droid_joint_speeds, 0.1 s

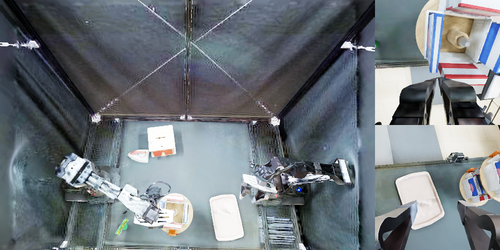R joints -2 -45 31 30 79 98, -103 -261 318, -48 38 -79, 23 93 30, 51. L joints -26 2 -7 -4 82 -118, -203 105 275, -16 -16 -97, 3 -99 16, 0. Camera -224 9 1256, 44 -1 -90, 1 -100 2

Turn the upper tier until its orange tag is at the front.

[0.00, 0.00, 0.00, 0.00, 0.00, 0.00, 0.14, -0.01, 0.02, -0.01, 0.01, 0.00, 0.00, 1.00]
